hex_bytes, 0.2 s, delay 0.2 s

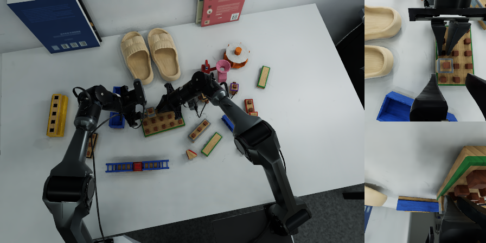R -77 897 321, -68 70 -21, 30 0 -96, 13. L -140 841 303, 46 87 16, 28 2 -96, 51. Camera 930, 0 96 29, 100 0 0

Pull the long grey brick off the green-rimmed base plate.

800800800800800800FFF8027FF81F80080080079D
